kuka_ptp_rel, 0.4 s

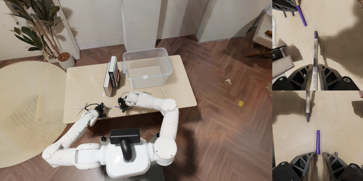R joints -15 -70 -19 -75 63 29 18, 450 68 16, 12 49 -86, 97 -23 0, 18. L joints 81 -29 -52 -108 46 4 -32, 452 215 44, 65 -26 -71, -55 50 -68, 8. Camera -114 -45 1360, 47 -2 -88, -6 -100 0

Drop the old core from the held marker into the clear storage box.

R: PTP_REL {A1 0.06, A2 0.01, A3 0.04, A4 -0.08, A5 -0.11, A6 -0.21, A7 0.14}
R: GRIP(20.9)
L: PTP_REL {A1 -0.16, A2 -0.12, A3 0.06, A4 0.04, A5 0.03, A6 0.00, A7 -0.12}
L: GRIP(0.0)
